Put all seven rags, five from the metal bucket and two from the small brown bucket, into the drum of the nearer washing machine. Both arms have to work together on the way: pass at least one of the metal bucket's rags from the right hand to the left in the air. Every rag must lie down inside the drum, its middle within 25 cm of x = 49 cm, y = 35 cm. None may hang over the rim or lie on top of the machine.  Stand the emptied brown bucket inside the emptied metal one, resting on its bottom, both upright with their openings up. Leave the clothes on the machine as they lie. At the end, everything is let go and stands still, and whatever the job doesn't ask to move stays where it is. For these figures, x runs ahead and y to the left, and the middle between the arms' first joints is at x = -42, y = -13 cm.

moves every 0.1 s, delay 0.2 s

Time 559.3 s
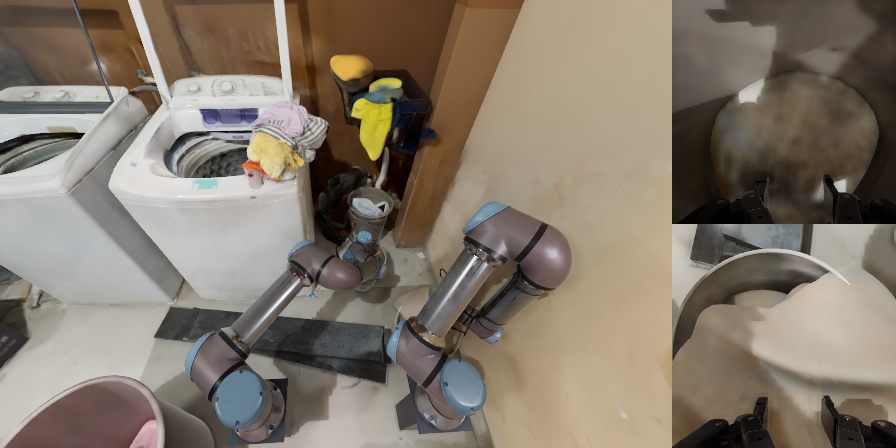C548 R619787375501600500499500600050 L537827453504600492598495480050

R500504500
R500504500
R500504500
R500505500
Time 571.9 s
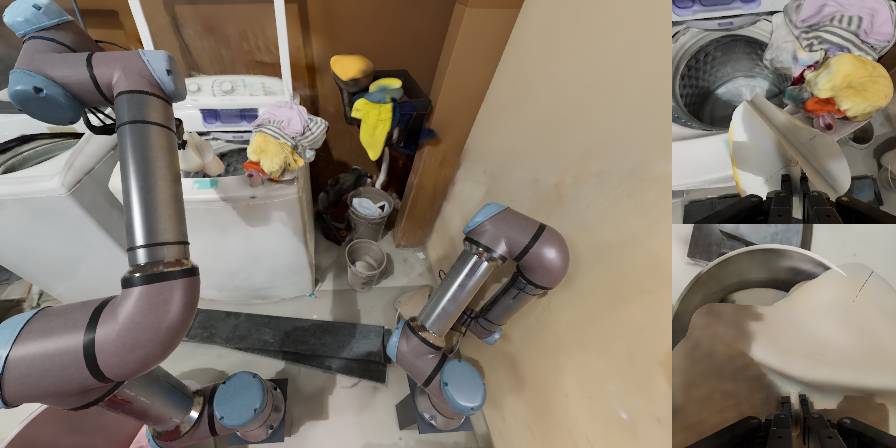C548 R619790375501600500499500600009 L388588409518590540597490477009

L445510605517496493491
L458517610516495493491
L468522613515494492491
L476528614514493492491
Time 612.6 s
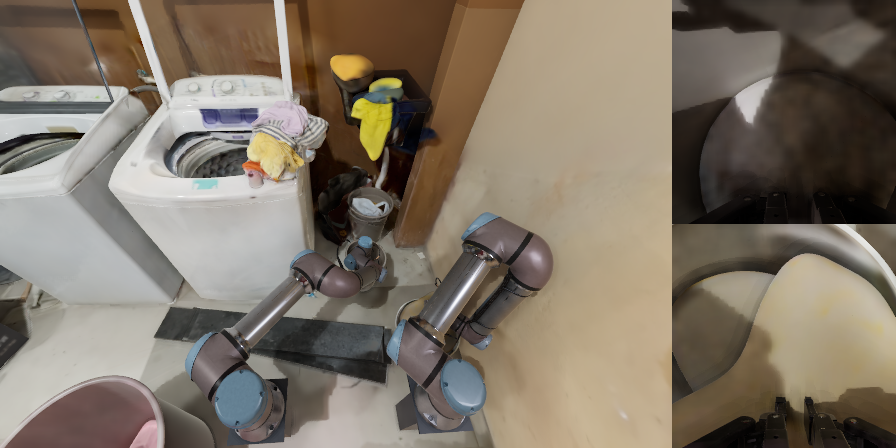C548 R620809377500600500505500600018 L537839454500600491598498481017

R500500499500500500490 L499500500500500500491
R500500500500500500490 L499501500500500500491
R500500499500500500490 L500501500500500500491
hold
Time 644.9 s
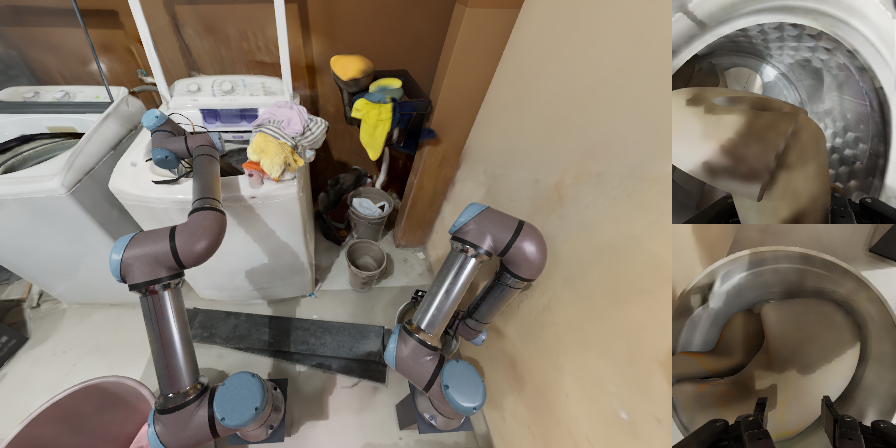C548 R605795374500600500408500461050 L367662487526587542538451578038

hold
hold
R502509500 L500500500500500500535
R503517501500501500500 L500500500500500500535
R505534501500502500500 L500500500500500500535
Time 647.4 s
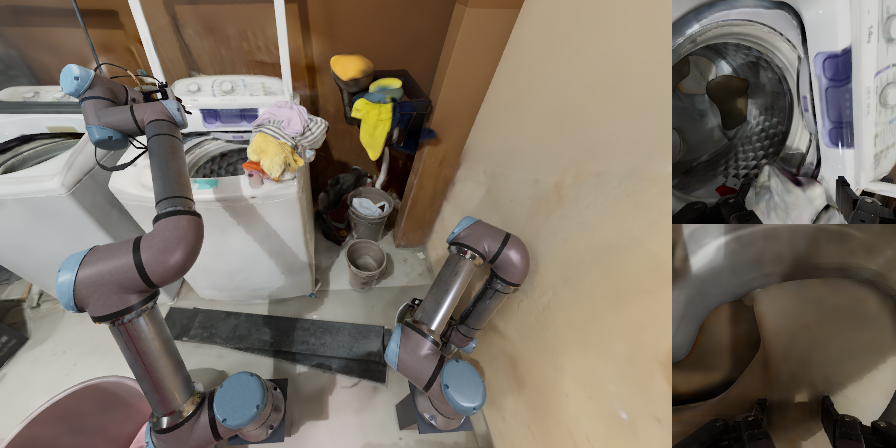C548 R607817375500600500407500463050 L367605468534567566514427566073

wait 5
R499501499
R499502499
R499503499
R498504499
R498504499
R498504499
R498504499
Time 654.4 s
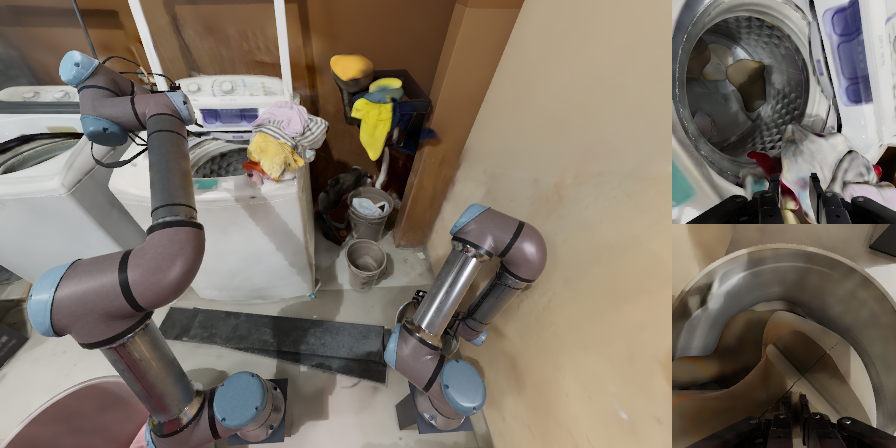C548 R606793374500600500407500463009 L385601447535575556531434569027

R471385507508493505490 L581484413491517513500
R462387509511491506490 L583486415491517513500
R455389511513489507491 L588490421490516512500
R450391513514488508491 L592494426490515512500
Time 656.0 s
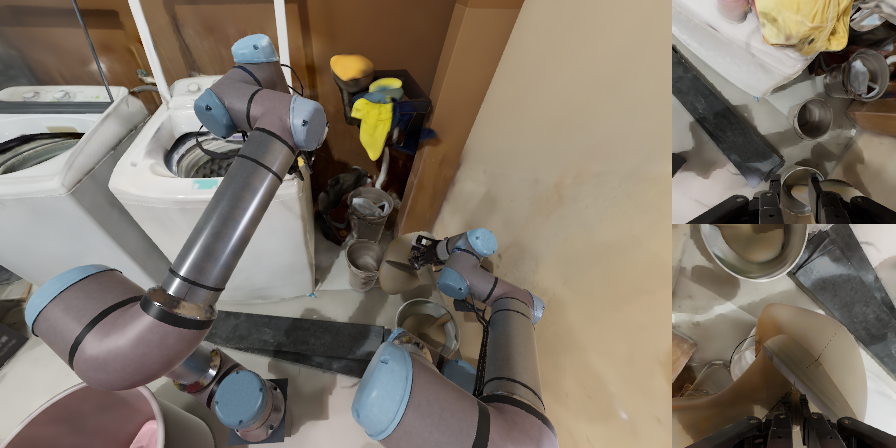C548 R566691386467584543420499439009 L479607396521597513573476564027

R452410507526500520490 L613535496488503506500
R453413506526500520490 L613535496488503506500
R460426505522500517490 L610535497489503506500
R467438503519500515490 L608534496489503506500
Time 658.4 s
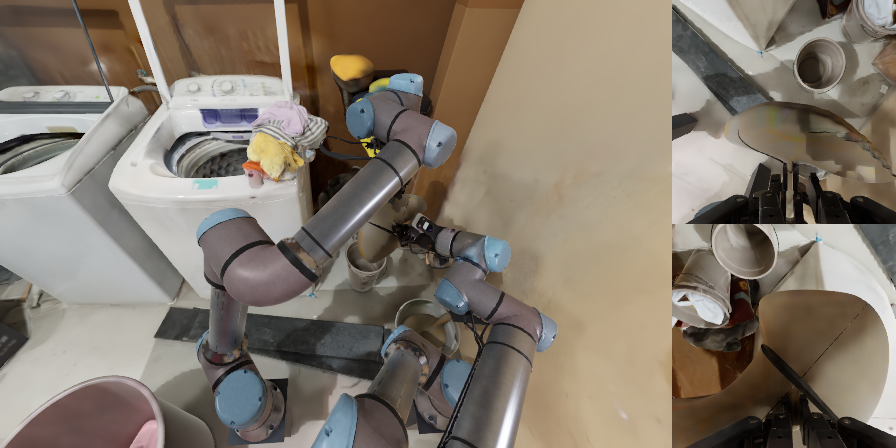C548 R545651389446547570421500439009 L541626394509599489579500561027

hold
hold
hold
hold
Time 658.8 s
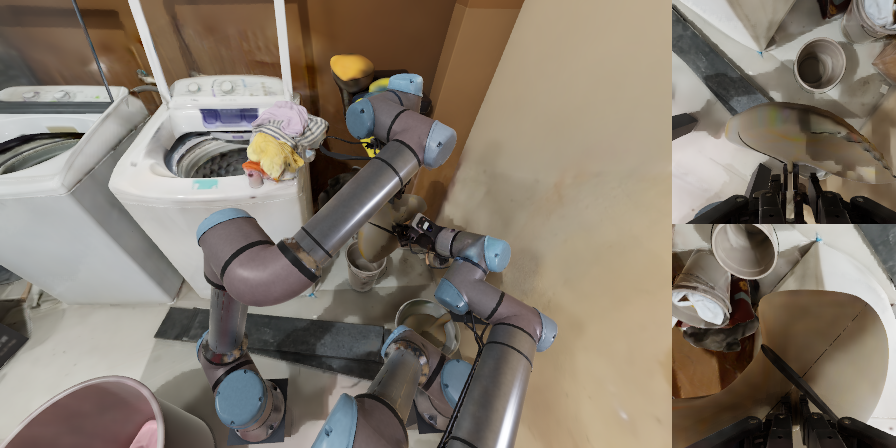C548 R545651389446547570421500439009 L541627394509599489579500561027

hold
hold
hold
hold
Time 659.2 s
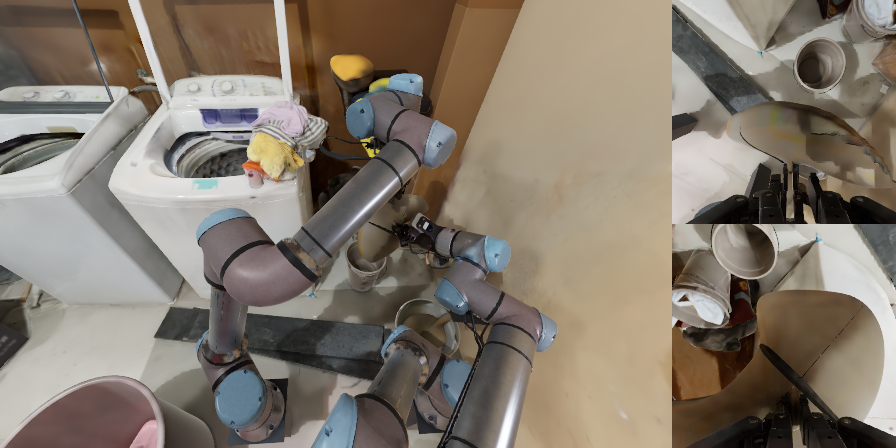C548 R545651389446547570421500439009 L541626394509599489579500561027

hold
hold
hold
hold
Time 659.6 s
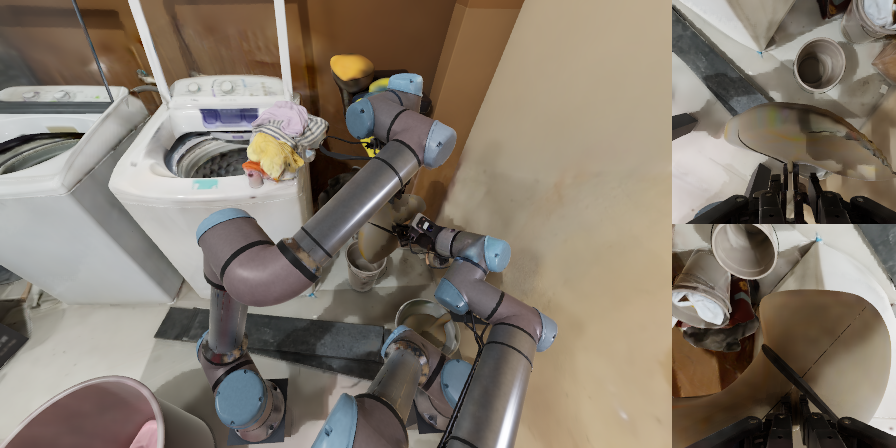C548 R545651390446547570421500439009 L541626394509599489579500561027

hold
hold
hold
hold
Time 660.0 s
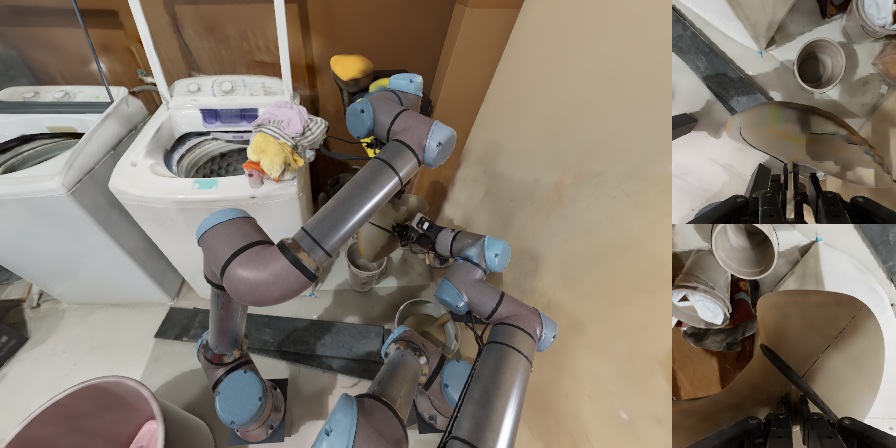C548 R545651390446547570421500439009 L541626394509599489579500561027

hold
hold
hold
hold
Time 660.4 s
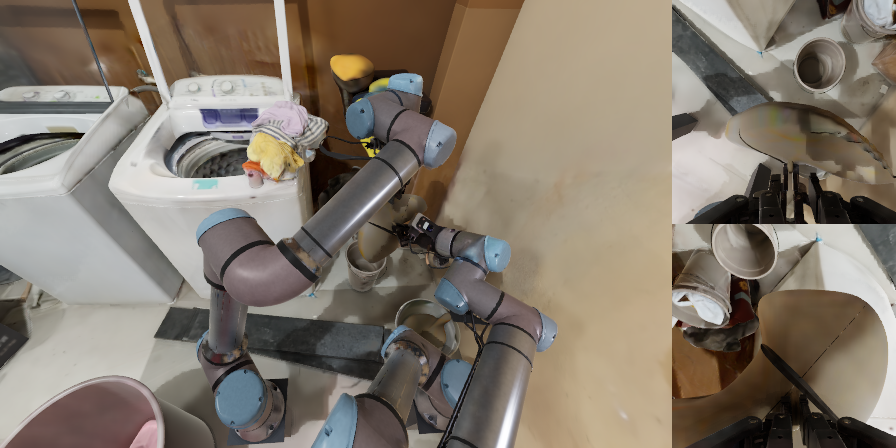C548 R545651390446547570421500439009 L541626394509599489579500561027

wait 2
L501511498
L501522497
L502536495
L503546494
L503546494
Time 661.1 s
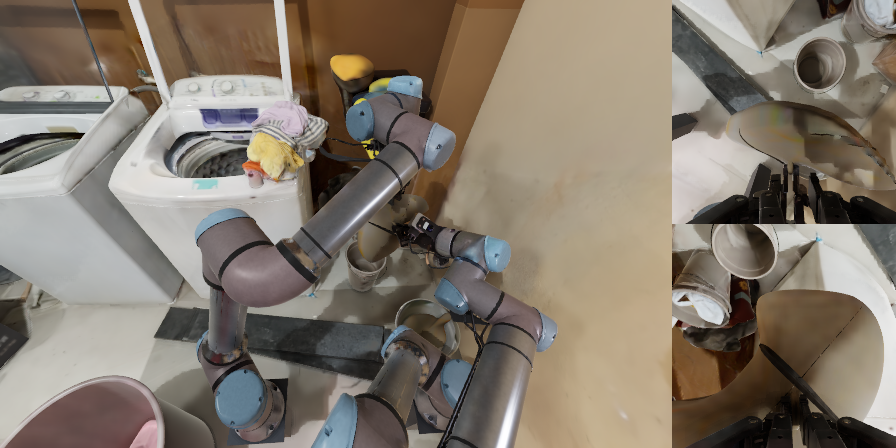C548 R545651390446547570421500439009 L541629394509599489579500561027

L503543494
L502538495
L502534495
L502525497
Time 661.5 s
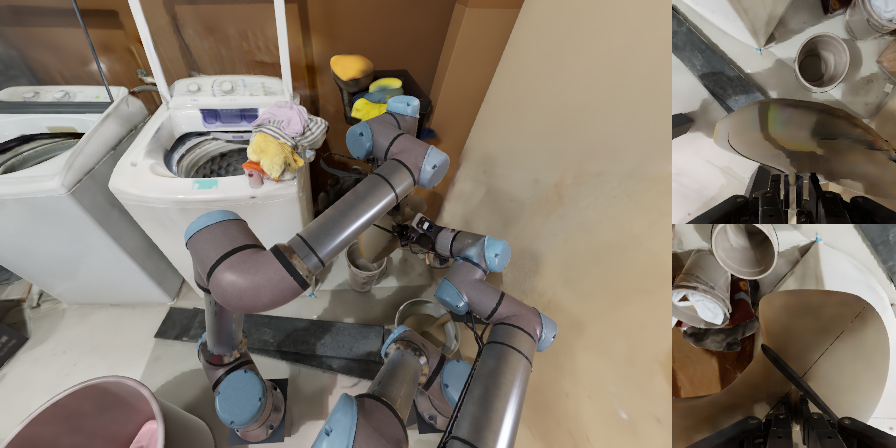C548 R545651390446547570421500439009 L542640392509599489579500561027

L501517498
L501509499499500500472
L500505499499500500472
L500502499500500500472
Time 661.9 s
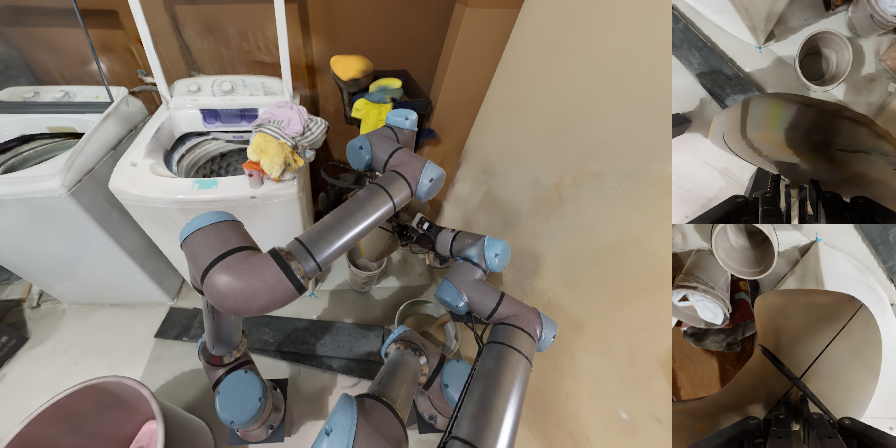C548 R545651390446547570421500439009 L542645392509599489579500561027

hold
L500502499500500500485
L499501499500500500490
L499501499499500500490
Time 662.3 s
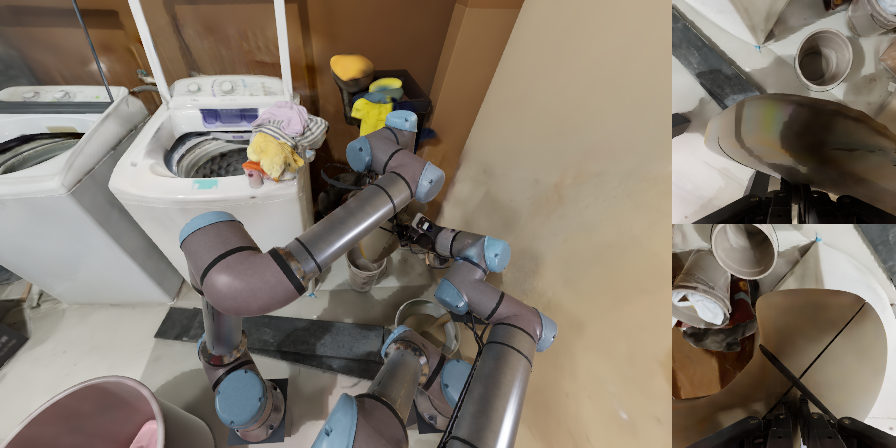C548 R545651389446547570421500439009 L542646392509599490579499561010

L499501499499500500490
hold
hold
hold
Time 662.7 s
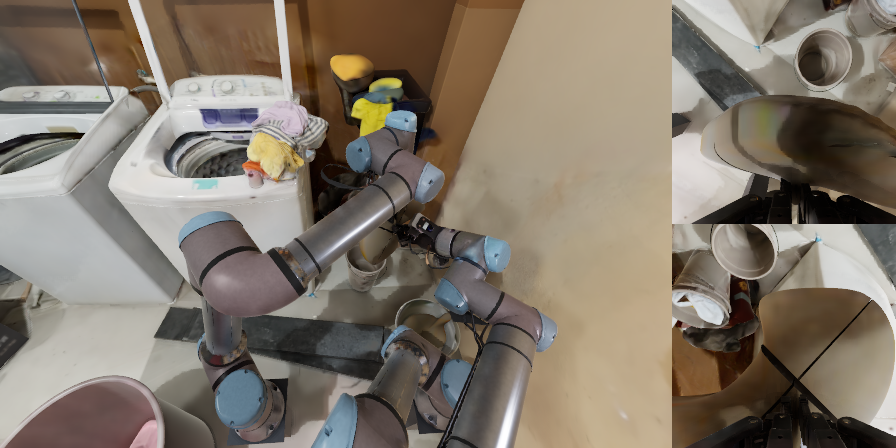C548 R545651389446547570421500439009 L542646392509599490579499561010

hold
hold
hold
hold
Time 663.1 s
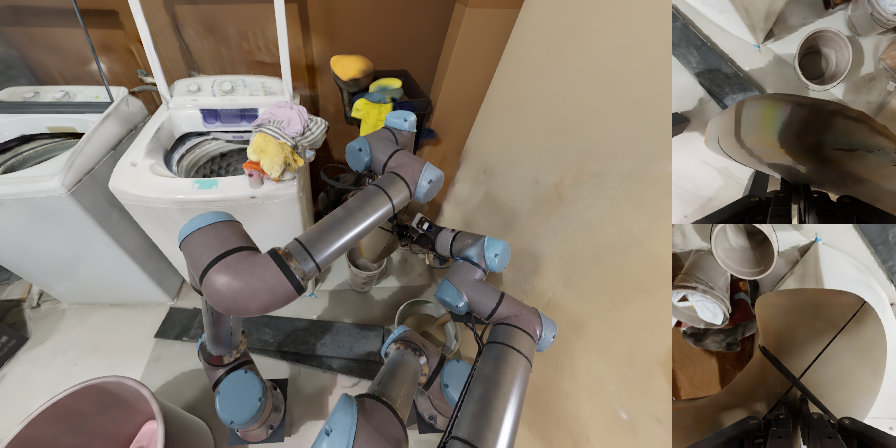C548 R545651389446547570421500439009 L542646392509599489579499561010

hold
hold
hold
hold
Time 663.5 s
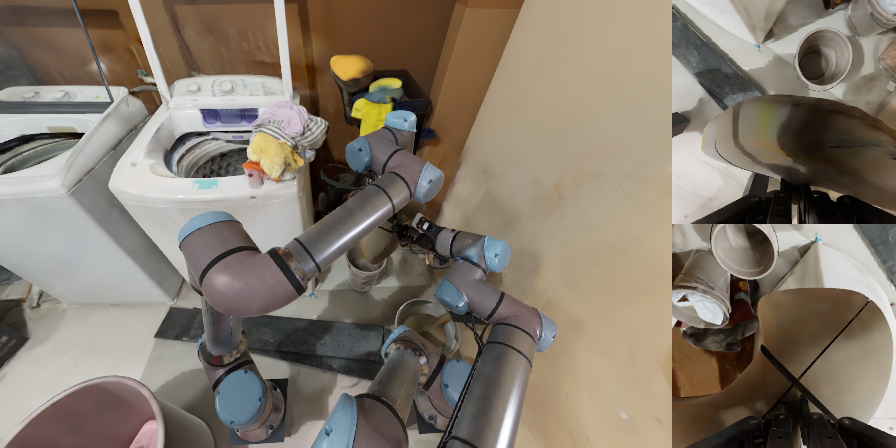C548 R545651389446547570421500439009 L542646392509599489579499561010

R500500500500500500521
R500500500500500500521
R500500500500500500521
R500500500500500500521
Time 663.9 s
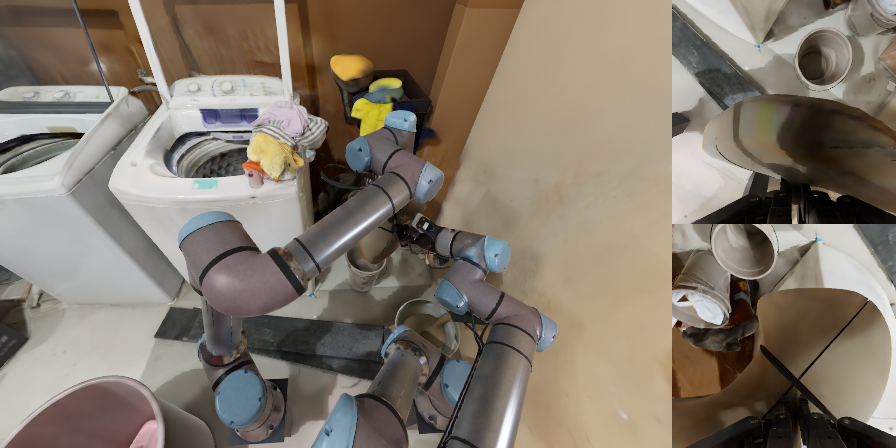C548 R545651389446547570421500439009 L542646392509599489579499561010

R500500500500500500516
hold
hold
hold
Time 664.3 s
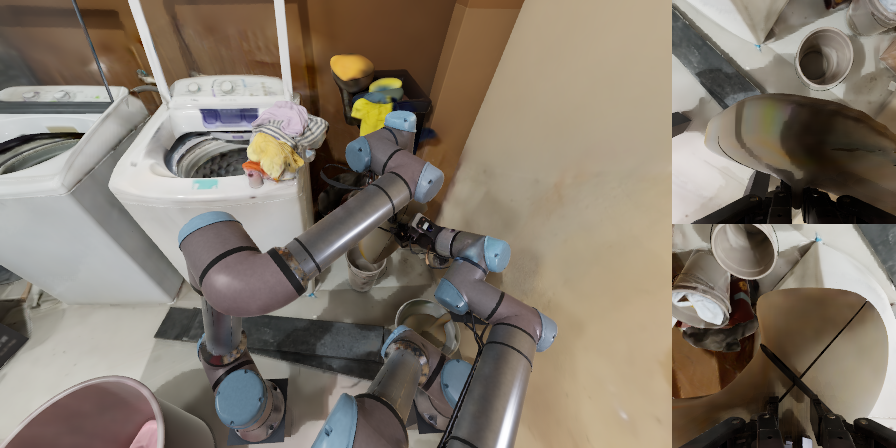C548 R545651389446547570421500439030 L542646391509599489579500561010

hold
hold
hold
hold
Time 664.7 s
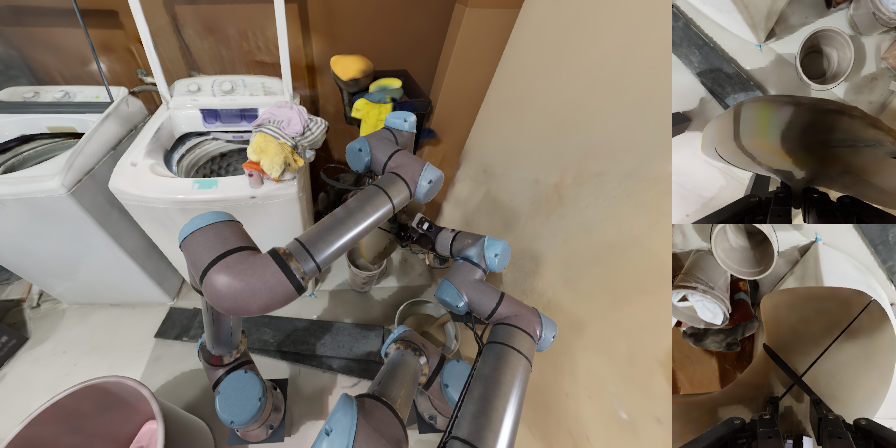C548 R545651389446547570421500439029 L542647391509599489579500561010

R503497496
R506495492
R516495486498501498500
R525495482496501497500
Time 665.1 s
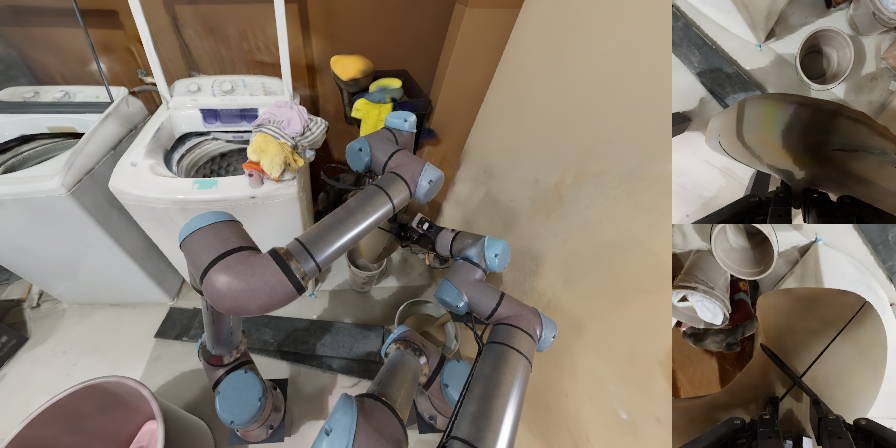C548 R545651389446547569421500439029 L542646391509599489579500561010

R535510486490503493500 L491493497502500500490
R542525492485504490500 L482487494503501499490
R546540499481505487500 L461472487506502499490
R549550504478506485500 L443459480508503498490
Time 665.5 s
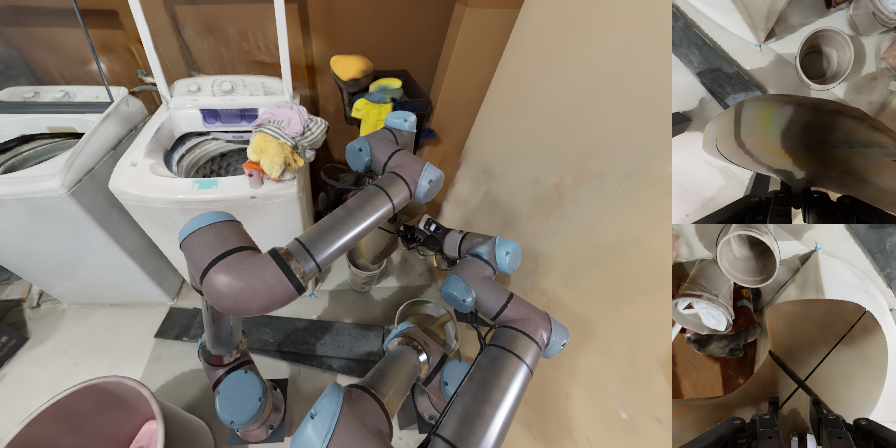C548 R550651386448551568420500440029 L542646391509599489579500561010

R550555508477507484500 L426448475510504497490
R550558510476507483500 L415441470512504496490
R549560510476507484500 L409437468513505496490
R549561509477507484500 L405435467513505496490
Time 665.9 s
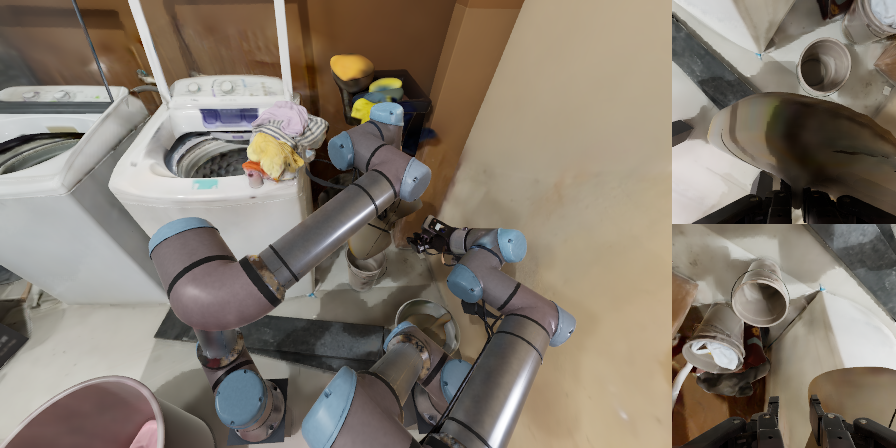C548 R561662386457568560418498443029 L530637388511599494580495560010

R546563508478507485500 L404435466513505496490
R544565506479507486500 L403434466513505496490
R541567504481506487520 L401435468514504496490
R538568502483506488520 L400436470514503496490
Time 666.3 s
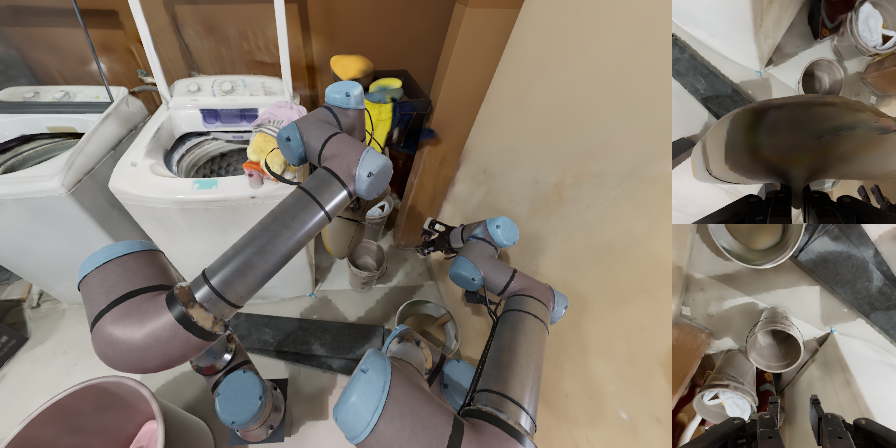C548 R573677388470583547414498449029 L508622380515599504582485555010

R534571498484505490520 L398437475514501495490
R531572496486505492520 L396438479514500494490
R527573494488505493511 L394440485514498494490
R524574492489505494500 L393441489515497493490
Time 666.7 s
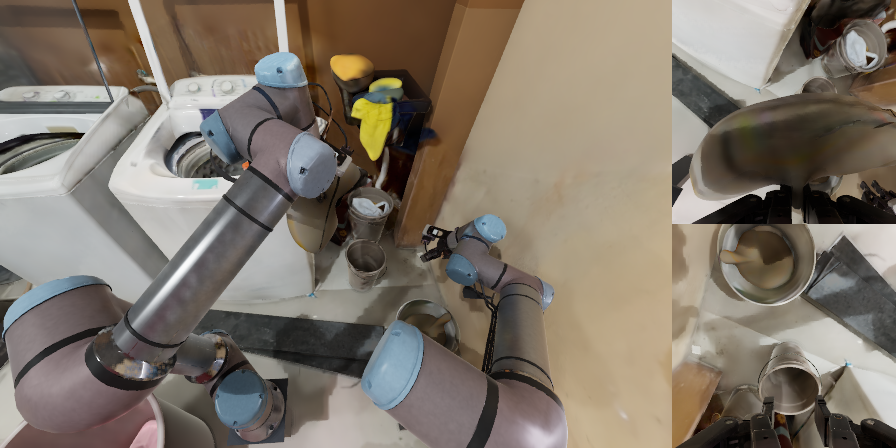C548 R583694389481592535412499453044 L484606374519597515583476551010

R521575490491504495500 L392444495515495492490
R519575489492504496500 L391446500515494491490
R518575488492504497500 L390448507515492490490
R519575488493504497500 L390450513516491490490
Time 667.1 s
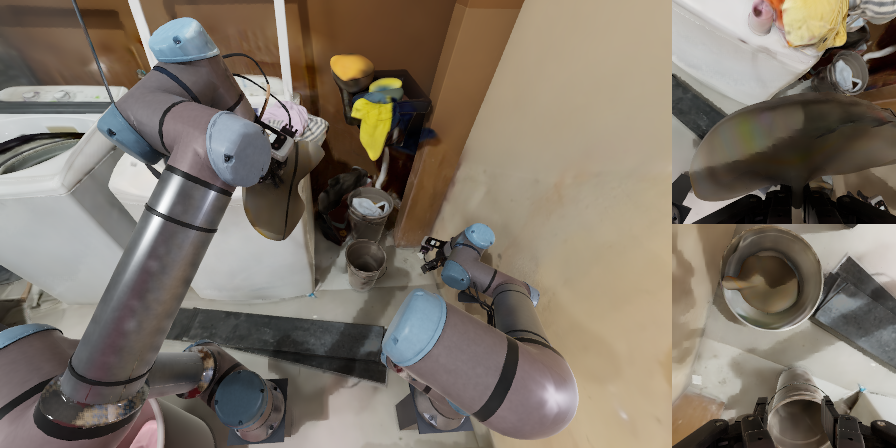C548 R589713387487596526410499457049 L455591372525593528579464549010

R519575488493504497500 L389454520515489489490
R518575488493504497500 L389457525515487489490
R518575488493504497500 L388460530515486488490
R518575487493504497500 L387462534515485488490
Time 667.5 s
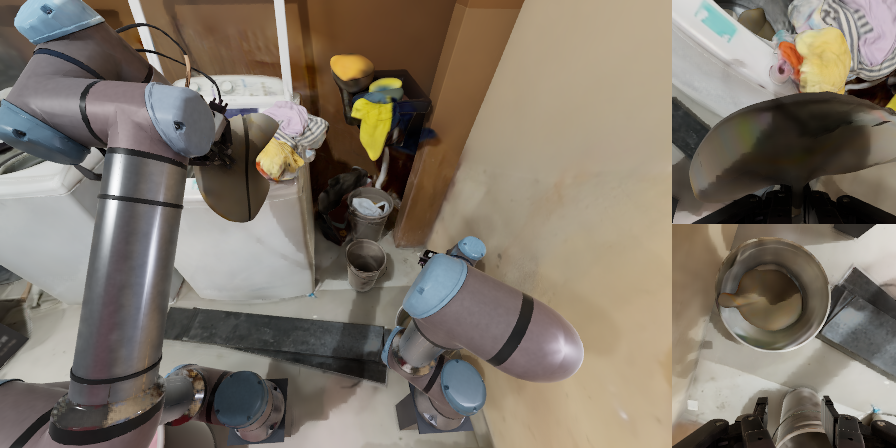C548 R594732384490597521408499460049 L429579377530586541571451550010

R518576487492504497500 L389465541515484487490
R518576487492504497500 L390468547515484487490
R518576487492504497500 L396474558514484487490
R518575487493504497500 L401480568513484487490
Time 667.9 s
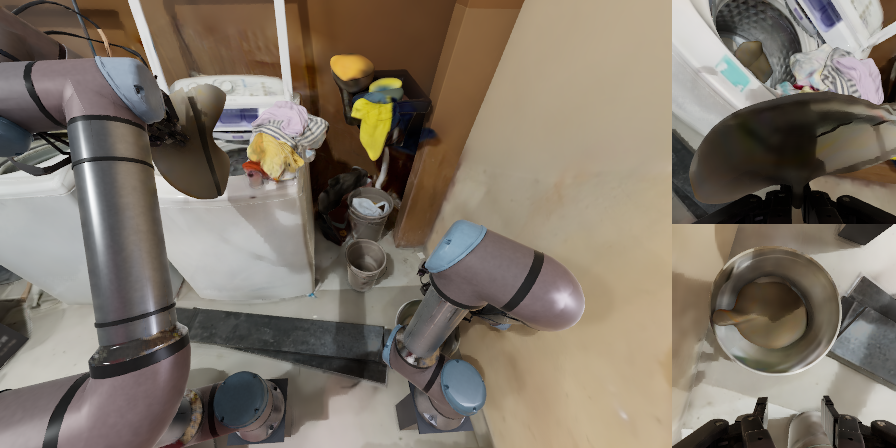C548 R598750381493599515407499463049 L403570386533577555558438552010

R518575487493504496500 L413489581512485487490
R518575488493504496500 L423496591511485488490
R518575488493504496500 L439506601509486489490
R518574489493504497500 L452513608507488489490
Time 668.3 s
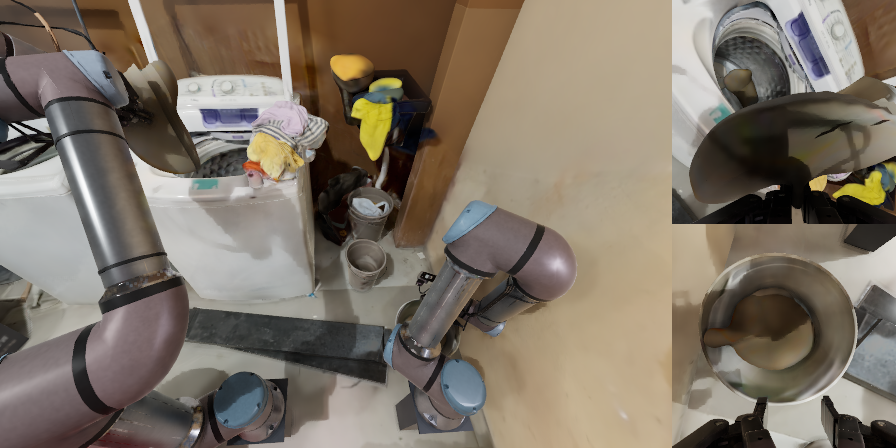C548 R602768378496600509406499466049 L381566404533567567544427552010

R517568489494503497500 L465519612506489490490
R515563490494503497500 L475524616505490491490
R513551492495502498500 L481528617504491492490
R510540494496502498500 L484532617503491492490
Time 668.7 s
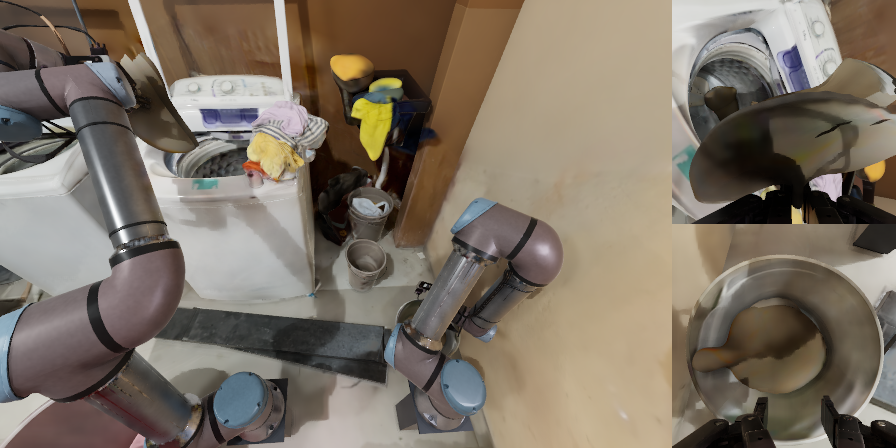C548 R606785376499600504405500469049 L370569430531560574532420551010

R507527496497501499500 L487542612501492493490
R504516497 L489551607499493494490
R503509499 L492564592496496497490
R502504499 L495574578493498499490
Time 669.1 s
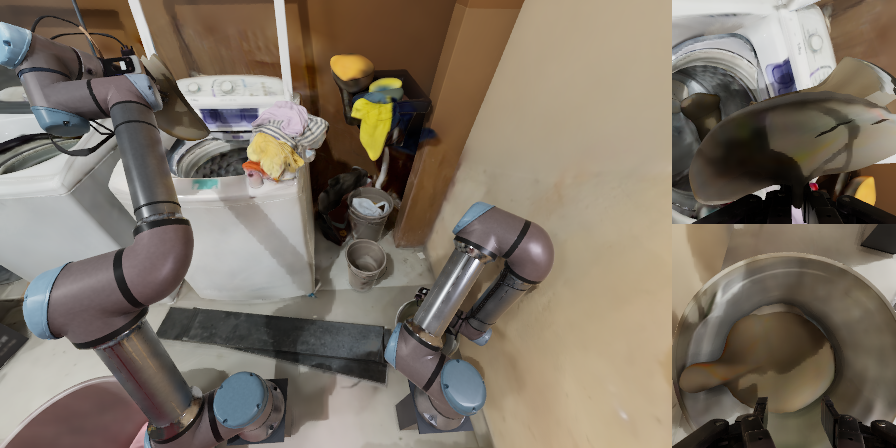C548 R608793374500600500405500470049 L367575454530557577524418551010

R501502500 L497584560490500501490
L499591545487502502490
L501596533486503504490
L502600525484504505490
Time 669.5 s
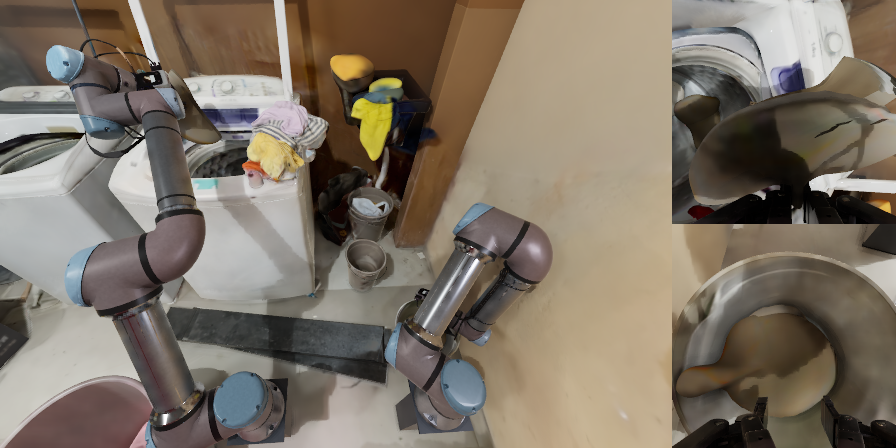C548 R609795374500600500404500470049 L365592474529560575522420556010

L503603520483505505490
L503604517483506505490
L503604515483506505490
L503604514483506505490
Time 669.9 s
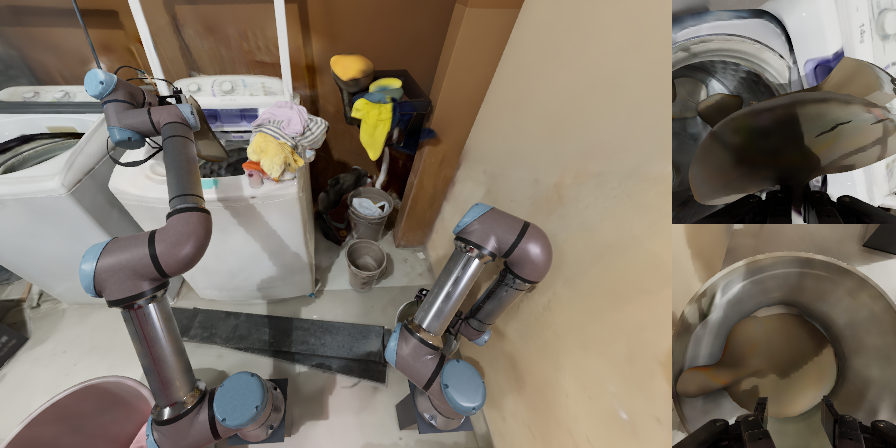C548 R609795374500600500404500470049 L366615481529569566526428564010

L503604514483506505490
L503603514483506505490
L502591512485505505490
L502578510487504504490
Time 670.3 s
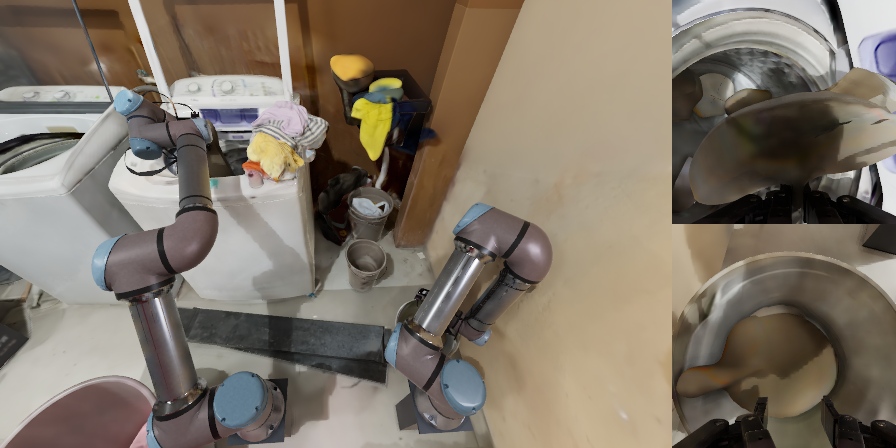C548 R609795374500600500404500471049 L366639485529579554533439572010

L502554507491503503490
L501534504494502502490
L501519502497501501490
L501510501
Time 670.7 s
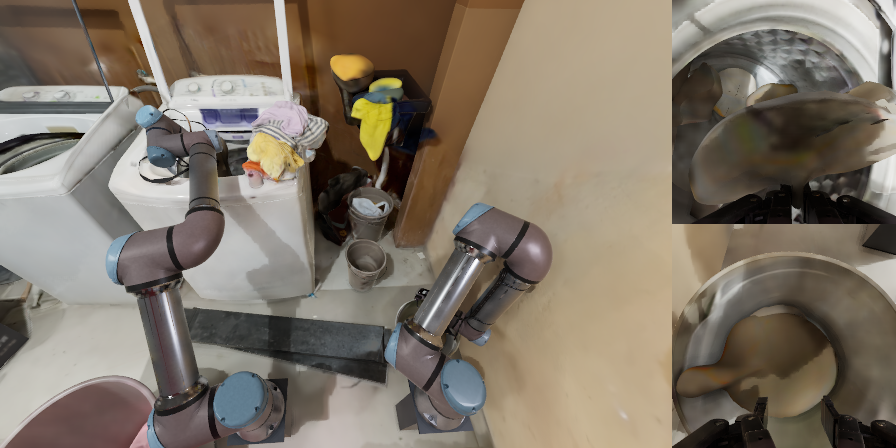C548 R609795374500600500404500470049 L367660487527586544538449577010

L501505500
L500503500
L500502500
hold
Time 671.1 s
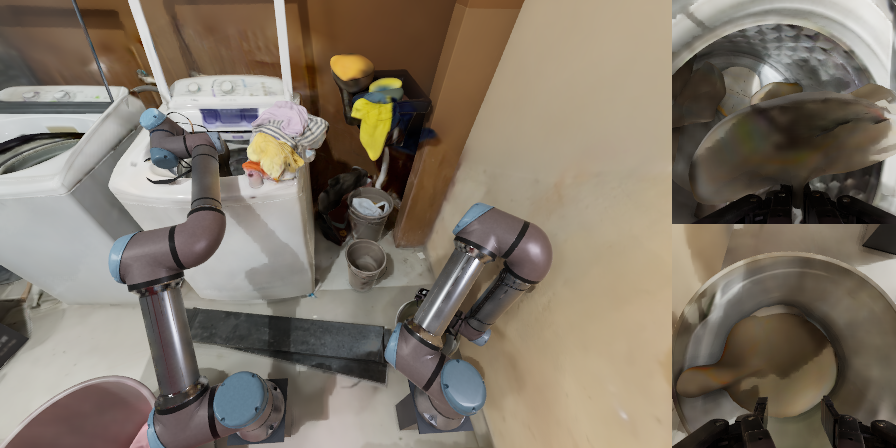C548 R609795374500600500404500470049 L367661487527586543538450578010

hold
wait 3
R501511500 L500500500500500500540
R501521500500498500500 L500500500500500500540
R501542501 L500500500500500500540
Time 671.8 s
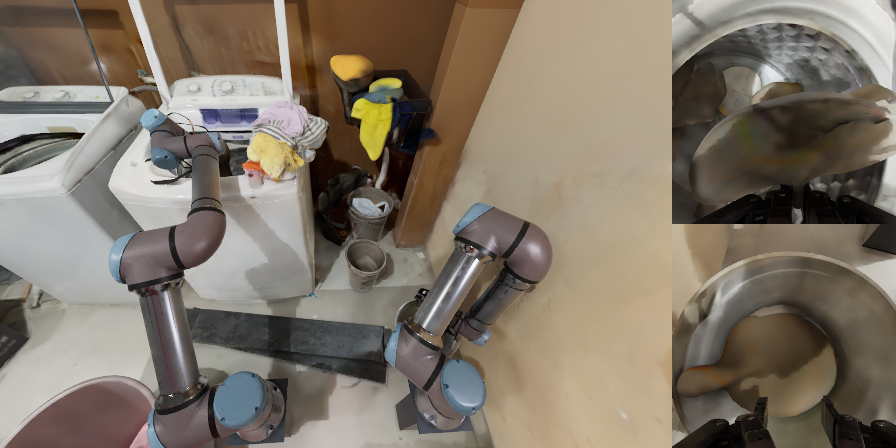C548 R609795374500600500404500470049 L367662487527586542538450578010

R501559501500497500500 L500500500500500500540
R501574501 L500490497501499499530
R501584500 L500481494502498498515
R500582499 L500459486505497496500
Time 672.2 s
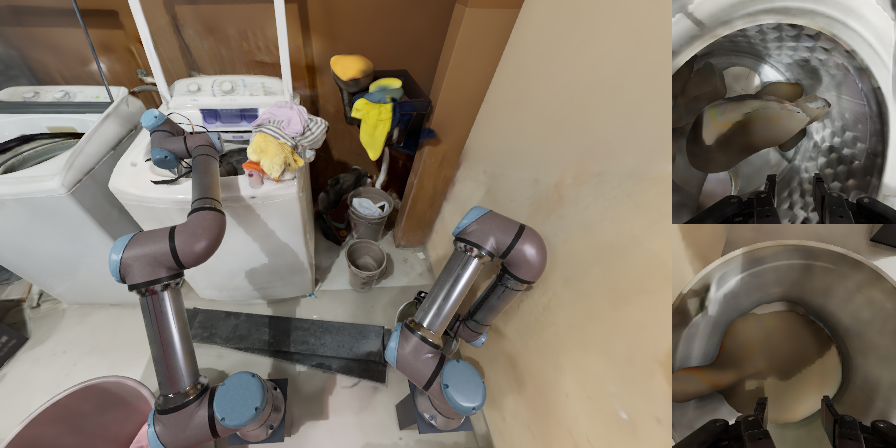C548 R609805375500600500405500469049 L367662487527586542538450578049

R500576499 L500438479508495494500
R500562499 L500419473510494492500
R500549499 L501408468512493491500
R500538499 L501400465513492490500
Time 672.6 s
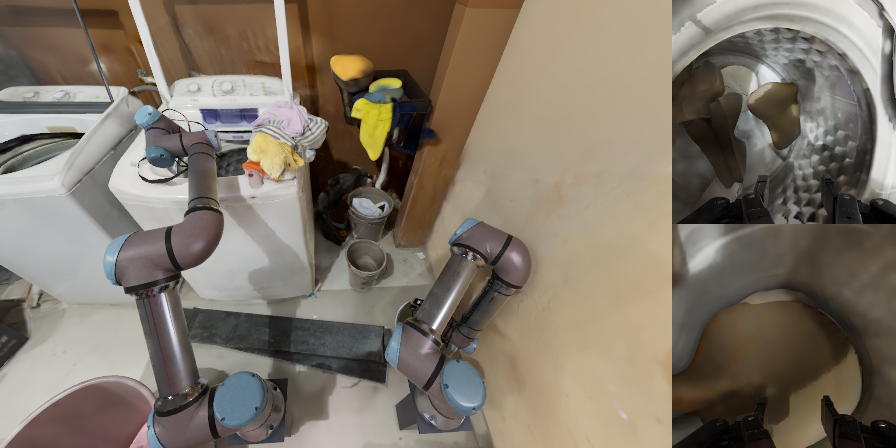C548 R609824375500600500405500468049 L367653484529584547534446577050

R500531499 L501395463513492490500
R500522499 L501396464513492490500
R500514499 L500399464513492490500
R500508499 L500414470511494491500
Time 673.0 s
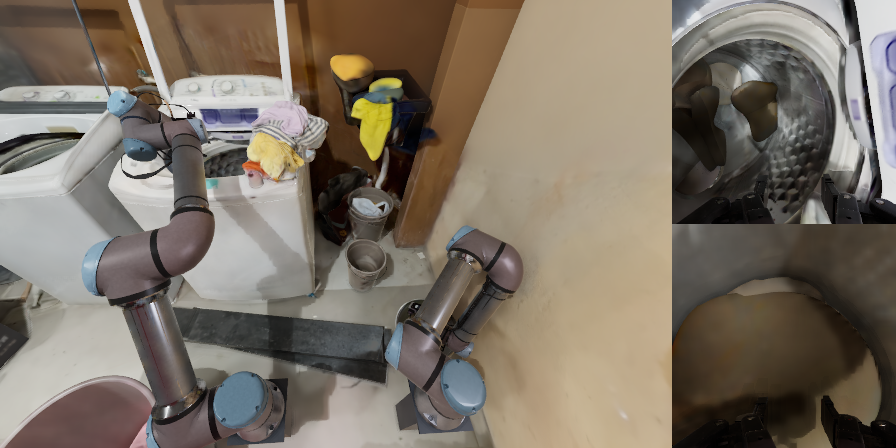C548 R609833375500600500405500468049 L367629476532576557524436572050

R500505499 L500429475509495493500
R500503499 L501450482506497495500
R500502499 L501467488504498497500
L501481493
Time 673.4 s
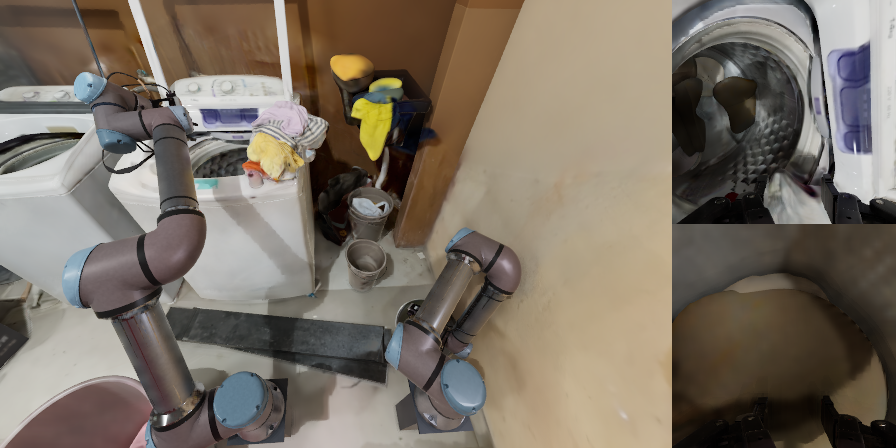C548 R609834375500600500405500468049 L366610470534569564516428568050

L501489496
L500493497
L500494498
L500495498
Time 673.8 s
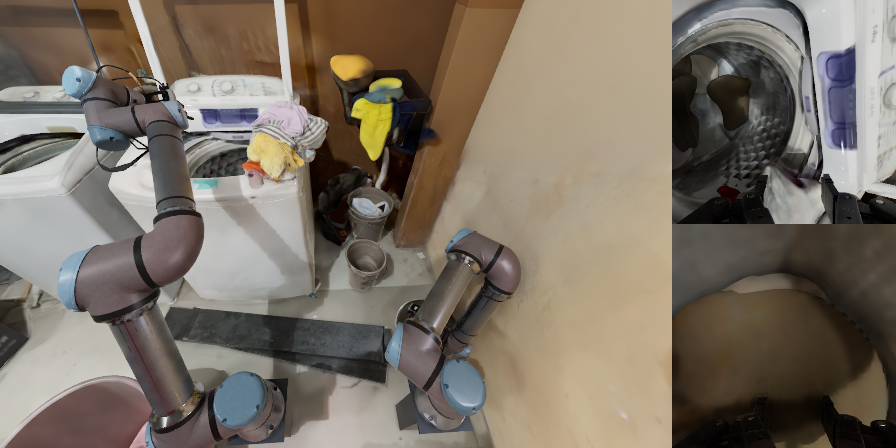C548 R609835374500600500405500468049 L367607469534567566514427567050

L500497499
hold
hold
hold
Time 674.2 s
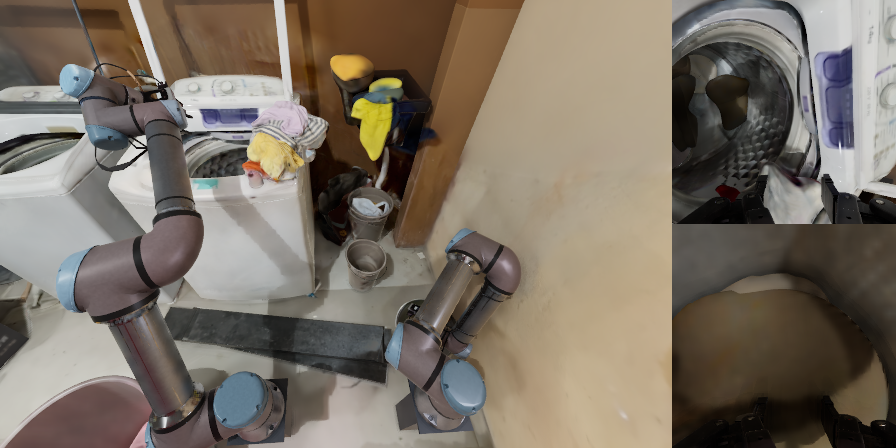C548 R609835374500600500405500468049 L367605468534567566514427566050

hold
R500501500
R500502501
R500503501
R500504501
R500504500
R499505500
R499504500
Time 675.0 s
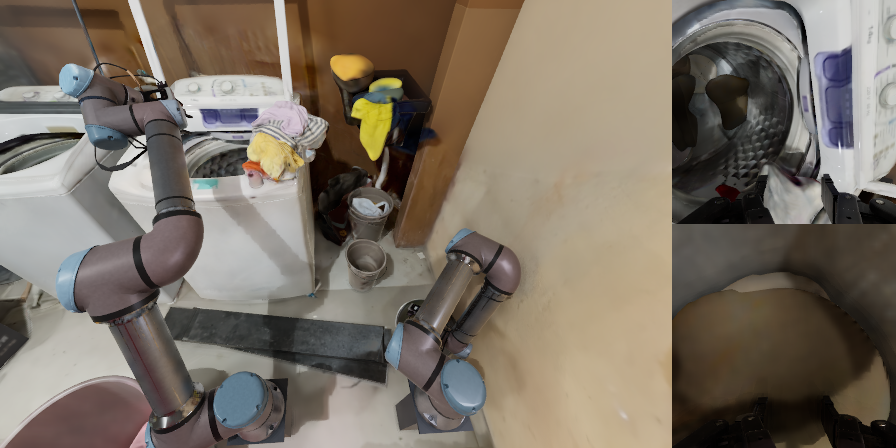C548 R609835375500600500405500468049 L367605468534567566514427566050

R499504500
R499504500
R500504500
R500504500
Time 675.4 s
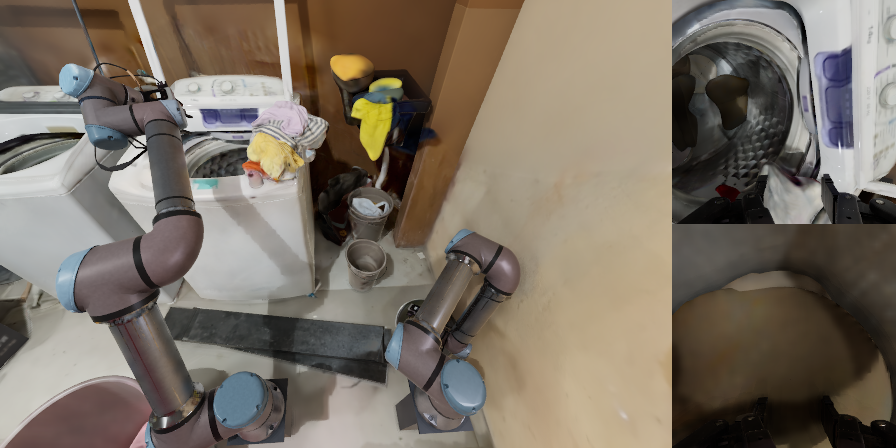C548 R609836375500600500405500468049 L367605468534567566514427566050

R500505500
R500505500
R500505500
R500505500
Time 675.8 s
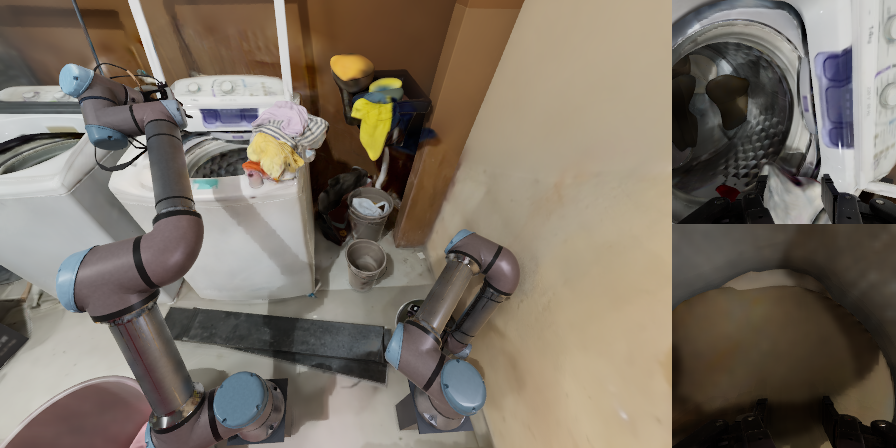C548 R609837375500600500405500468049 L366605468534567566514427567050

R499505500
R500500500
R500500500
R500498500
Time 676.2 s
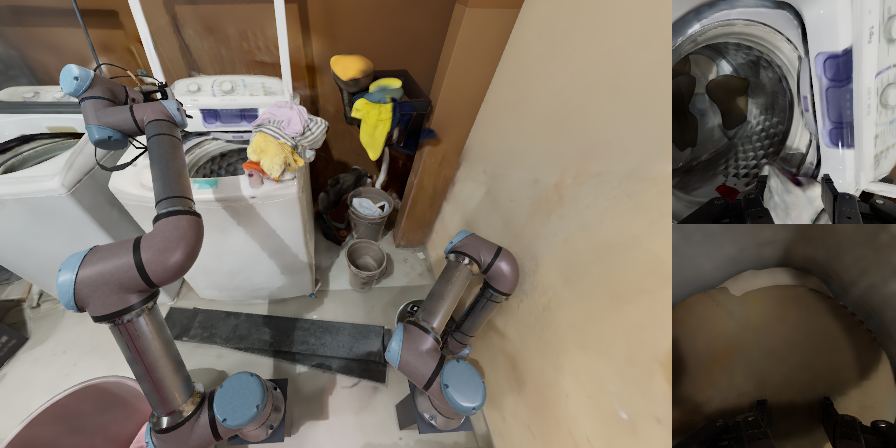C548 R610838375500600500405500468049 L366605468534567566514427567050

R500497500
R500497500
R500497500
R500498500
R500498500500500500468
R500499500500500500468
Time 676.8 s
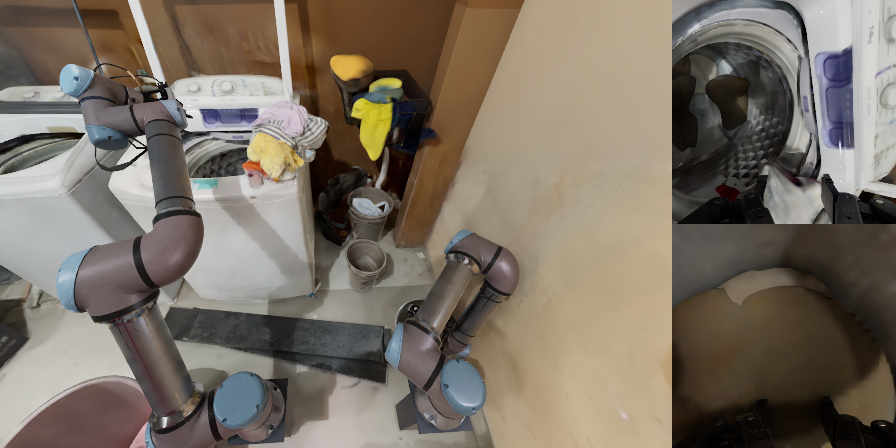C548 R610837375500600500405500468049 L366605468534567566514427567050

R500500500500500500468
hold
R500500500500500500478
R500500500500500500494
